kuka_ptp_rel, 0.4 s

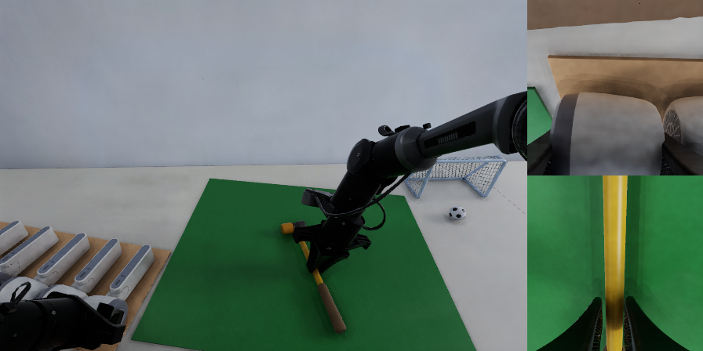R joints 18 121 -74 30 52 -18, 327 -99 28, -15 34 -93, 23 -90 -37, 13. L joints 5 68 -9 -58 5 -115, 215 264 38, 53 -10 -84, 20 98 1, 51. Camera 11 5 470, 81 1 -59, 2 -100 2

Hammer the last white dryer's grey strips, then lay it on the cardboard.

R: PTP_REL {A1 0.00, A2 0.00, A3 -0.06, A4 0.00, A5 0.01, A6 0.00}
R: GRIP(27.6)
L: PTP_REL {A1 0.29, A2 -0.10, A3 -0.01, A4 -2.58, A5 0.19, A6 2.79}
L: GRIP(63.5)
